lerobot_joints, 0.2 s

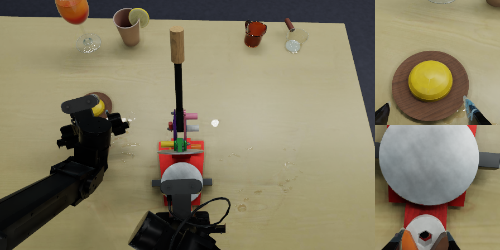R joints 61 106 70 -37 27 55, 263 -1 47, 50 1 -86, 2 -100 0, 33. L joints -18 115 62 18 -29 -20, 509 226 41, 82 24 -51, 28 -96 0, 68. Camera 158 -11 746, 42 0 -91, -1 -100 0
{"right_j1.pos": 60.5, "right_j2.pos": 106.2, "right_j3.pos": 70.3, "right_j4.pos": -36.9, "right_j5.pos": 27.4, "right_j6.pos": 54.7, "right_grip.pos": 38, "left_j1.pos": -17.9, "left_j2.pos": 115.5, "left_j3.pos": 61.8, "left_j4.pos": 18.3, "left_j5.pos": -28.8, "left_j6.pos": -19.5, "left_grip.pos": 77}

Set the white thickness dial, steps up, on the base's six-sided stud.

{"right_j1.pos": 60.7, "right_j2.pos": 106.7, "right_j3.pos": 69.4, "right_j4.pos": -35.3, "right_j5.pos": 27.4, "right_j6.pos": 54.8, "right_grip.pos": 0, "left_j1.pos": -17.9, "left_j2.pos": 115.5, "left_j3.pos": 61.8, "left_j4.pos": 18.3, "left_j5.pos": -28.8, "left_j6.pos": -19.5, "left_grip.pos": 78}
